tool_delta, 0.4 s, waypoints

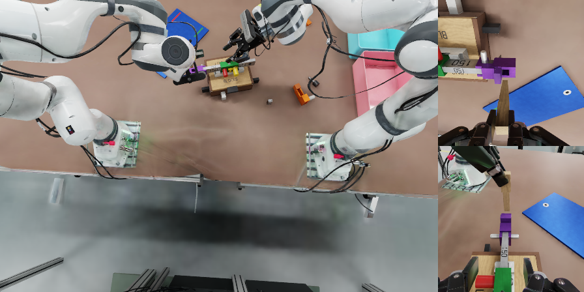R 37 833 590, -77 62 -15, -19 0 98, 57. L -123 798 551, -2 85 52, -98 10 -19, 16. Camera 1035, 0 98 22, 100 0 0

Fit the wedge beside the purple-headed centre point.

R500500500500500500499 L512502517501501499484
